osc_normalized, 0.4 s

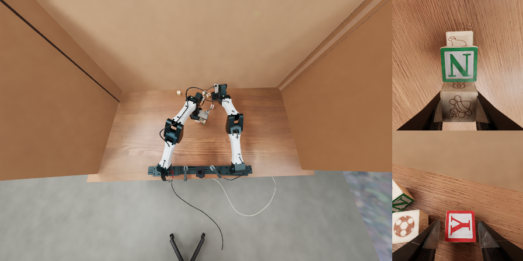R 686 -148 28, 70 21 -68, 28 -96 -1, 46. L 421 11 59, -4 -20 -98, -95 31 -2, 31. Camera 27 36 906, 32 -1 -95, -1 -100 1

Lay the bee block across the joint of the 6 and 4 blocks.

[0.014, -0.003, -0.028, 0.000, 0.000, 0.000, 0.03, 0.001, 0.003, -0.002, 0.005, -0.002, 0.000, 0.66]
